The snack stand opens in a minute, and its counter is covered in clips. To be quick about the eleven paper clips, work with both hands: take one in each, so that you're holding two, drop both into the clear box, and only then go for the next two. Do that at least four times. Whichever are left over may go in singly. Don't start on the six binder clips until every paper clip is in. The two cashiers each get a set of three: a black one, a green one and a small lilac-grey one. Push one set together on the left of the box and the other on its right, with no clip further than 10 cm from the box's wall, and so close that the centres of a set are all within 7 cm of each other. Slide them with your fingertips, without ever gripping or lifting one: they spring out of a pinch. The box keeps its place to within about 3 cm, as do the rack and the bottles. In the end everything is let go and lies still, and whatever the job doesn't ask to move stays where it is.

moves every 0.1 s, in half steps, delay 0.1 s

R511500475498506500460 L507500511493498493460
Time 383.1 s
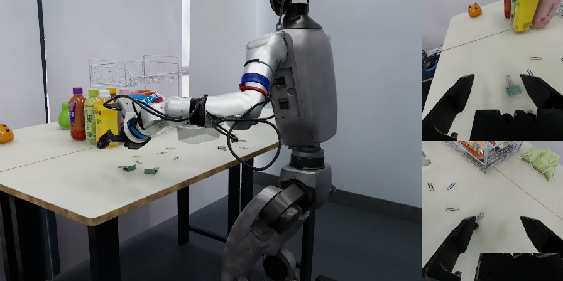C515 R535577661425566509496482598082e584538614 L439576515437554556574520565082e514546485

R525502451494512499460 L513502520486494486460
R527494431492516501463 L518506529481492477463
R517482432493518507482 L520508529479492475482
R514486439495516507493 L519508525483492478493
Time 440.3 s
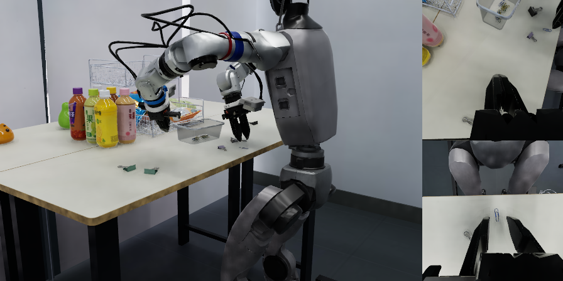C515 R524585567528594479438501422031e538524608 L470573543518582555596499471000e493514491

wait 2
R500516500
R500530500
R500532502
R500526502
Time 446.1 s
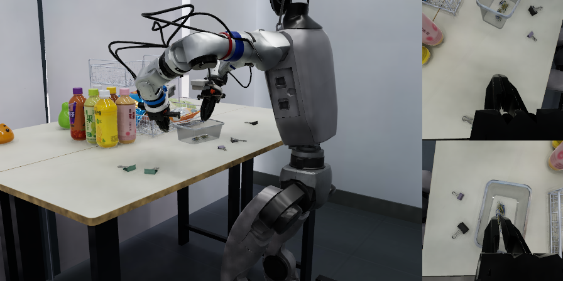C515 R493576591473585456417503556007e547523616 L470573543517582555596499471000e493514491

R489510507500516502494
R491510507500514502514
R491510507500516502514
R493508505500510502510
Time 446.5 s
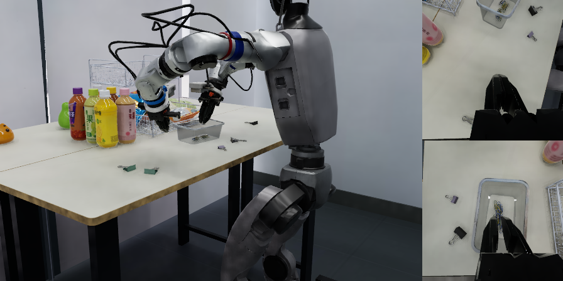C515 R491578592468585458423503564014e548524616 L470573543517582555596499471000e493514491

R496502501
R496498501
hold
hold
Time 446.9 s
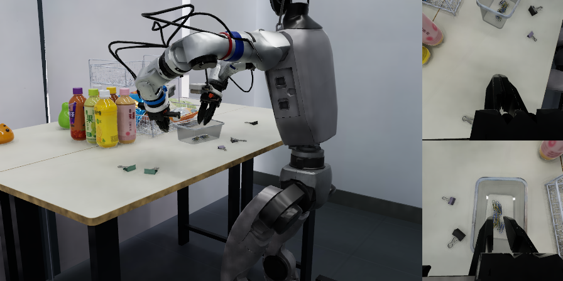C515 R491579593466585459425503566019e548525616 L470573543517582555596499471000e493514491

R521486511504506499481 L491502491500490500500
R545472522507512495481 L481502479498480500500
R565462525505512491493 L473502472496472501500
R570468521505512491500 L473504472496470501500
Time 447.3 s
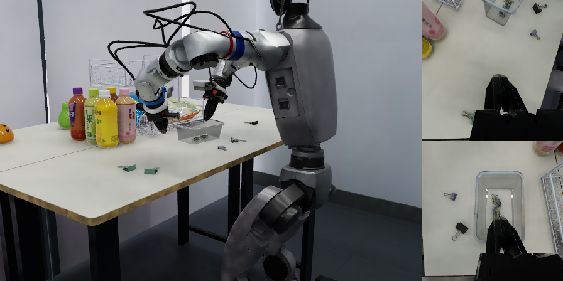C515 R496576596466586463429502570000e553522618 L468573540514583555597499477000e494514490

R572472522505512491500 L473506472496470499500
R572476522507512493500 L475508475496472497500
R573484524507512491500 L473508472496470499500
R575490526505512491500 L472510468494468499500
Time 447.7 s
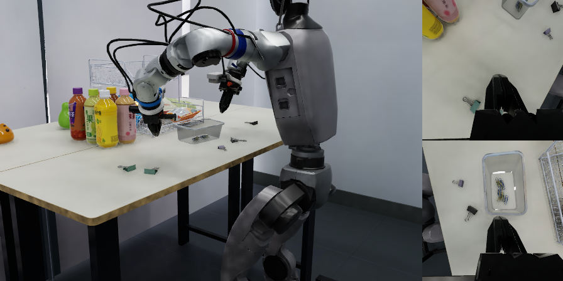C515 R508571602467590470435502576000e564517622 L463574536504584554600499494000e495512489

R573494528505512491500 L474510468494470499500
R573498528505512491500 L474510470494470499500
R575502528505512491500 L472512468494470499500
R575506528505512491500 L472512468496470497500
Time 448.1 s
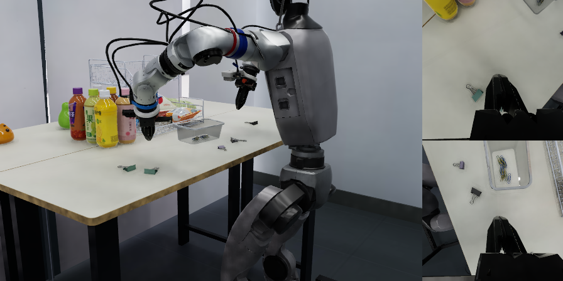C515 R522570608470592476442503582000e575512622 L458576531495586550599499511000e495512488

R573510528505512493500 L472514468496468497500
R573514528505512491500 L474514470496468497500
R573518530505512491500 L475516473494470497500
R573522530505512491500 L476516471494470497500
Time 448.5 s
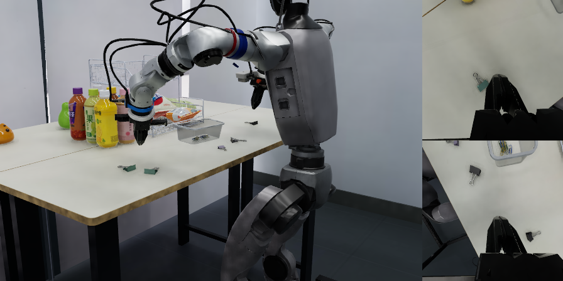C515 R535571614473595482450503587000e585507619 L453577525486588546596499529000e495512488

R574526532506514489500 L476518471495470495500
R574528532506514489500 L476516471496470497500
R576530534506514489500 L474518470496470497500
R578534537506514489500 L474516470496470497500
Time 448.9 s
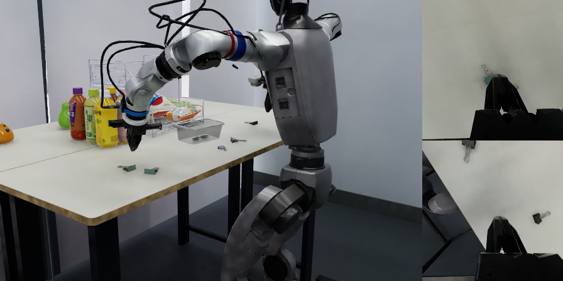C515 R547574619477596487457502590000e591503616 L449580520480589541589499545000e494514489

R572534534506514489500 L476516471497472496500
R553524525503510490500 L483510480496480497500
R548522520503508490500 L484506484498484500500
R548524518503508490500 L485506488498484500500
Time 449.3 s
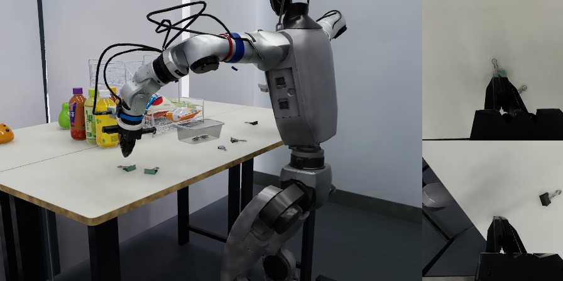C515 R556579624480597490463502593000e593502614 L446582516477591536582499557000e493516490

R550524519503510490500 L485508488498486498500
R544520518503508490500 L487506490498488498500
R538516515501508490500 L489504490498490500500
R535516511501506490500 L493504493500492500500
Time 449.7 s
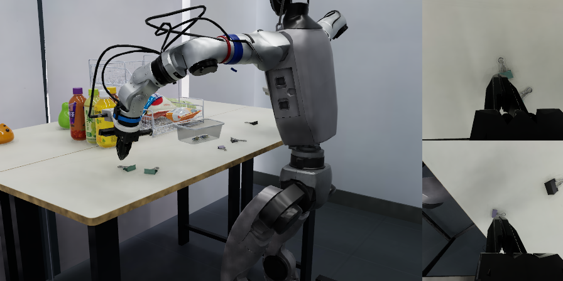C515 R560582626482598492467501594000e593502614 L444584514475591532577499563000e493517491

R533516508501506492500 L492502497500492500500
R533516506501504492500 L493502495500492500500
R533514506501504492500 L493504495500492500500
R531514506501504492500 L492502497500494500500
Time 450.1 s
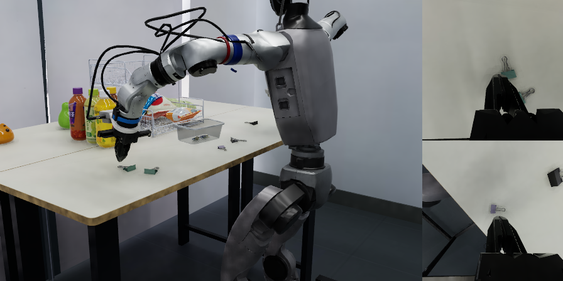C515 R563583628483598493469501595000e594503614 L443584512474592531575499566000e492518492

R528512504501504492500 L494502499
R524508503499504494500
R522506501499502494500
R520506501499502494500
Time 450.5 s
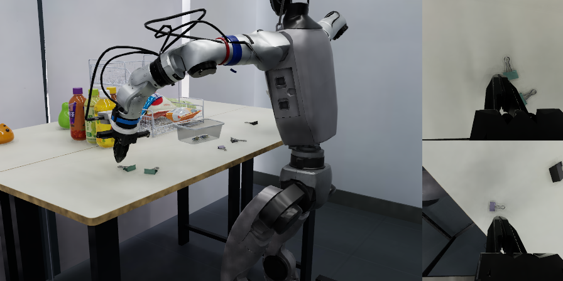C515 R564584629484599494470501595000e594503614 L442585512473592530573499568000e492518492

R520506499499502494500
R520506499499502494500
R516504500
R510502501
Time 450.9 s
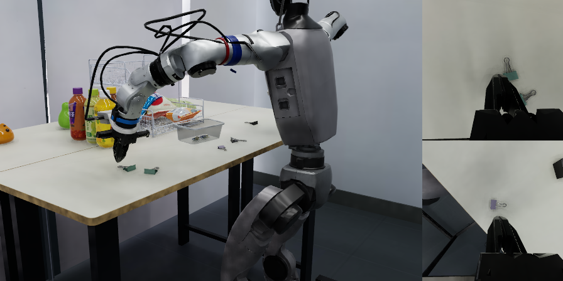C515 R566585628485599494471502596000e594503614 L442584512473591530573499568000e492519492

R506500501
hold
hold
hold
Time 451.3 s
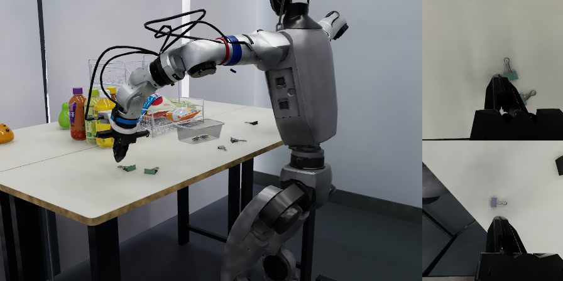C515 R567585629486599494471502596000e594503614 L442584512473591530573499568000e492519492

hold
R502514500 L503514494500494500500
R504528501500502498500 L505526491500488500500
R504534503 L505534493500490500500
R502530502 L500532498
R498516502 L498518502
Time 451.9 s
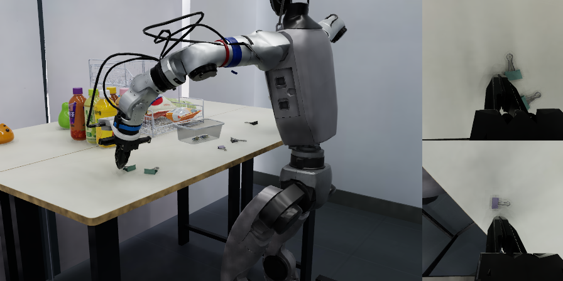C515 R567589628487599493472503596000e593505615 L443589512473592529570499571000e492520492

R492506499 L502506500
R484500496 L509498507
R473496494 L514496516
R448496485 L526496536
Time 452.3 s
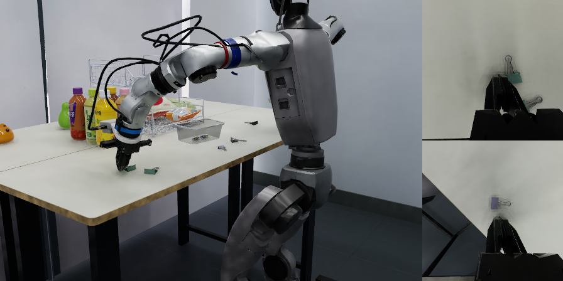C515 R567590628488599494472502596000e592507616 L443590513472592529570499571000e492521492

R428498478 L535496555
R440500480 L534496549
R442498482 L536498551
R430496481 L537496555
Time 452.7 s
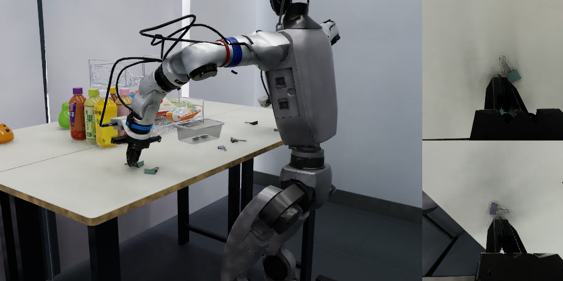C515 R557590626488599494472502596000e589510618 L448590521472592528570500571000e492520492

R438496482 L532496549
R444494482 L533496553
R444496482 L529496554
R438494482 L533496557
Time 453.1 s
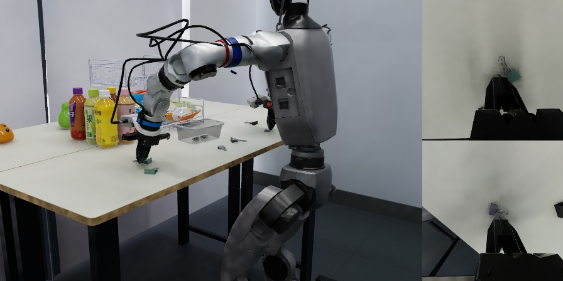C515 R547591622488599494472502596000e583514620 L454590529471592527569501572000e492520492

R461494493 L521496537
R465494493 L512486516
R463494493 L506480503
R459494491 L504478501e508496487
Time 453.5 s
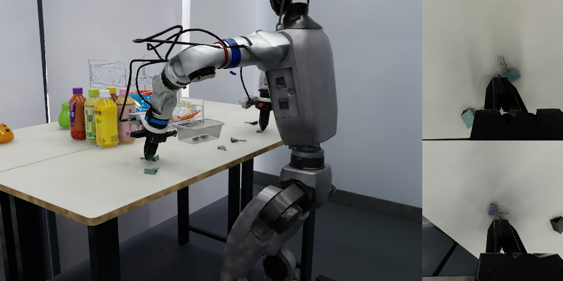C515 R541591620489599494472503596000e578517621 L457589533472592527569500572000e492521493

R467494494 L502480500e508498489
R469494494 L500480500
R471494492 L498478502
R469494492 L501484496
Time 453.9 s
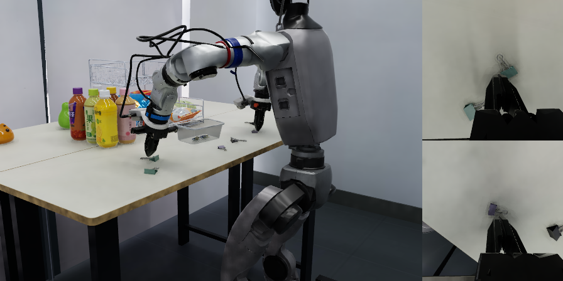C515 R537591619489599494472503596000e575519622 L457587533472592527569500572000e493520491

R471494490 L500486498
R471494492 L504488499
R479494493 L504492501
R481494493 L502494502
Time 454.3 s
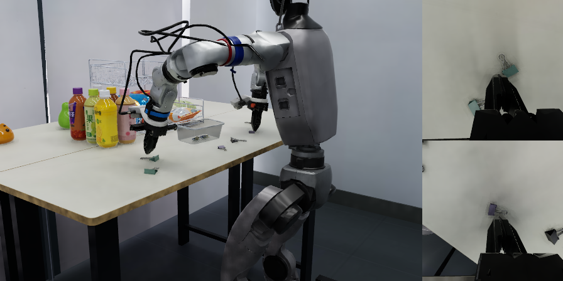C515 R535591619489599494473502596000e573520622 L457585532471592527569500572000e493518491

R485494494 L502498502
R485494494 L502498502
R485494494499498506500 L502496502
R485494494499498506500
R486494496
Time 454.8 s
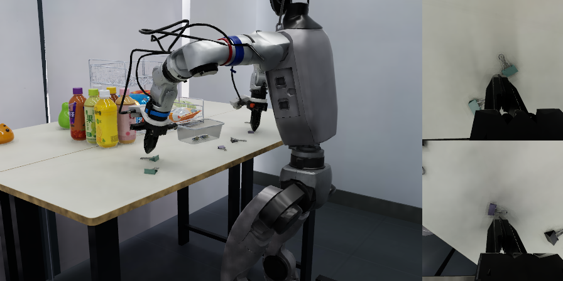C515 R534590619488599494473502596000e573520622 L457584532472592528570500572000e493518490

R492496497
R494496499
hold
hold
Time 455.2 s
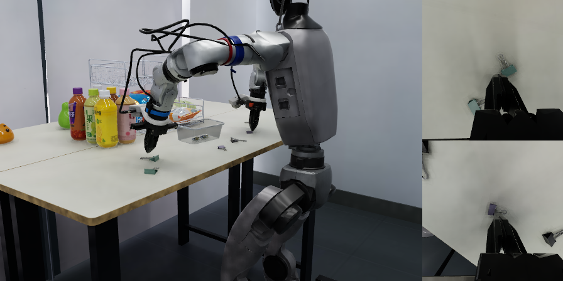C515 R533590618487599494472502596000e573520622 L457584532472592528570500572000e493518490

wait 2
R514502500500504500500 L498502500498516498500
R529504498500510500500 L498502500497530496500
R511504495500510500500 L494504497490540497500
R485500494 L497510494489542494500
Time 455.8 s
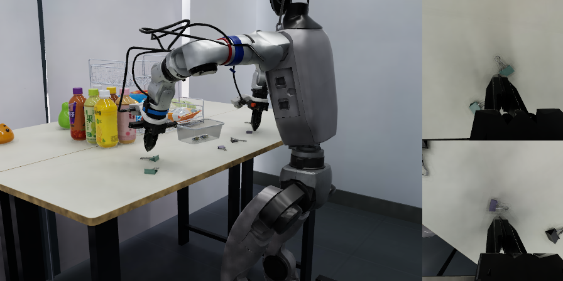C515 R535590618486599495475502597000e574520622 L457583533476592532577498564000e493518491

R476500495 L497510492488542496500
R484500502 L497510490486542496500
R490500503 L497510494488544496500
R488500500 L497510496488544498500
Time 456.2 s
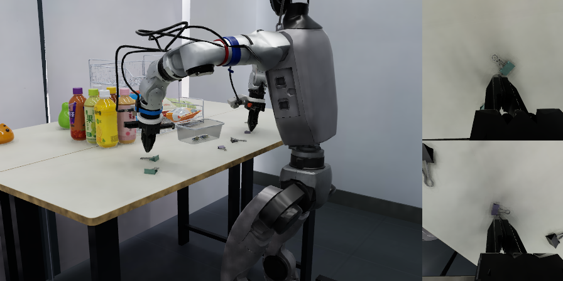C515 R531590617486599494476502597000e571521622 L457584533487594532591498542000e491519493

R486500500 L497512494488544498500
R486500500 L497510496488544498500
R486500500 L497510496488544500500
R486500500 L495508493488544500500
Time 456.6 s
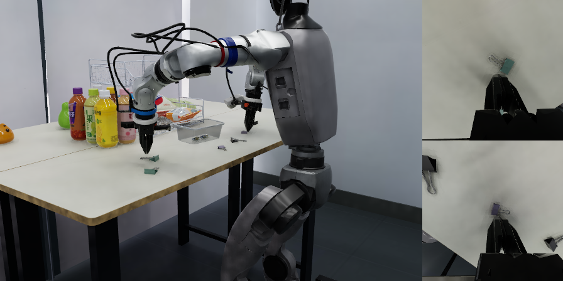C515 R529590616486599494476502597000e569522622 L457585533497595530598498517000e490520496

R486500500 L497508496488544500500
R486500500 L497508496488544502500
R486500500 L497508496488544502500
R486500500 L496508497488544502500
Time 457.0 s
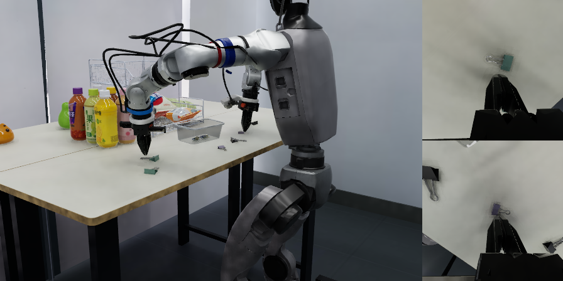C515 R526590615486599494476502597000e566523621 L456586532504597524600498492000e488521498

R486500500 L496508497487546504500
R486500500 L497508496489544505500
R486500500 L496506497489544505500
R484500502 L496506499489544505500
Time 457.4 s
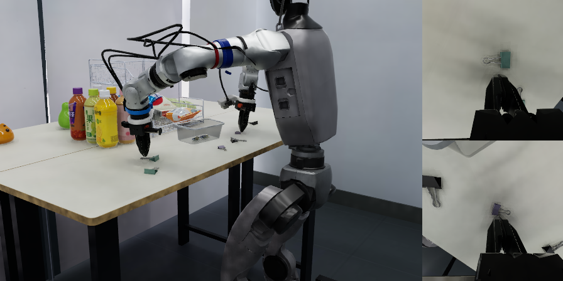C515 R523590614487599494476502597000e564523621 L456587532507598518594499466000e487522501

R484500502 L496516497492530503500
R484500502 L498528498496516501500
R486500500 L500520502
R486500500 L502510502
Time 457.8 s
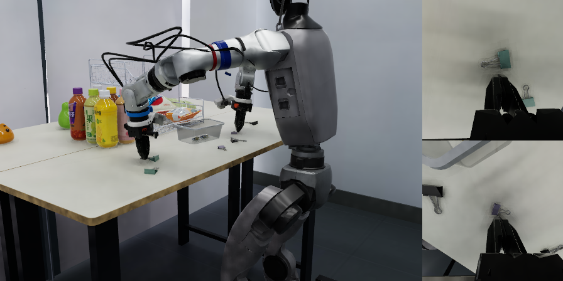C515 R520590614486599494476502597000e561524620 L456590532509599514587499452000e486523503

R486498500 L507500511
R484498500 L510498517
R484498500 L521496539
R486500502 L531496559
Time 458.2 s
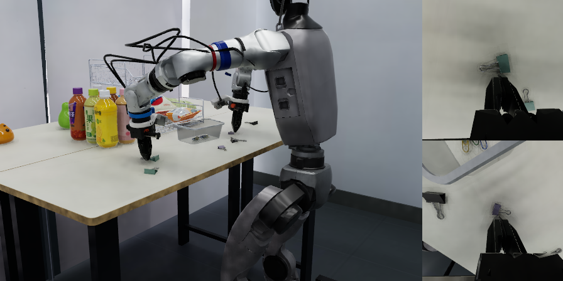C515 R518590613487599494476502597000e559524620 L457590534509599513587499451000e486524504

R490500503 L526498550e496512514
R490500503 L529500552e497516520
R488500500 L528496562
R492500503 L521494553
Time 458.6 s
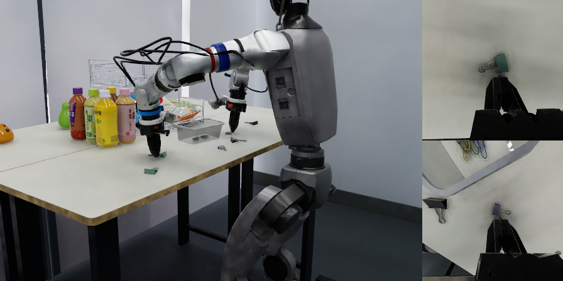C515 R516590612486599494476503597000e557525619 L463590543510599512587497452000e486525506

R492500503 L523496555
R490500503 L526496562
R492500503 L523494554
R491500505 L518494545
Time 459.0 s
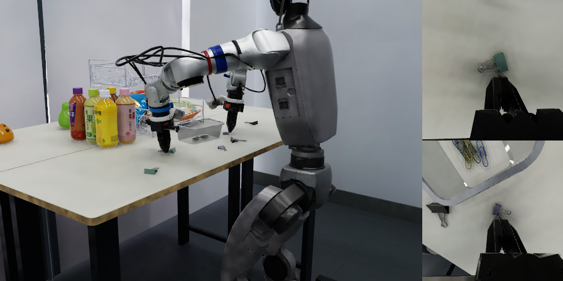C515 R514590611486599494476503597000e555525618 L468590553510599513587497451000e485527511

R491500505 L520496545
R491500505 L522496547
R495500505 L517496537
R505480507 L506476517
